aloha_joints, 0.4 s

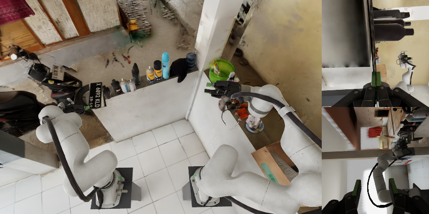R joints 54 -69 -78 -144 29 120 -11, 425 -292 396, 21 98 0, 0 0 -100, 56. L joints 37 78 19 -63 -80 60 61, 534 541 8, 27 -96 1, -1 0 100, 4. Camera -138 -30 1186, 49 0 -87, -2 -100 -1
[0.654, 1.369, 0.335, -1.104, -1.389, 1.040, 1.057, 0.04, 0.945, -1.196, -1.363, -2.514, 0.499, 2.095, -0.186, 0.61]

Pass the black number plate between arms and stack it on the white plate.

[0.653, 1.366, 0.336, -1.107, -1.388, 1.039, 1.058, 0.48, 0.945, -1.196, -1.363, -2.514, 0.499, 2.095, -0.186, 0.61]
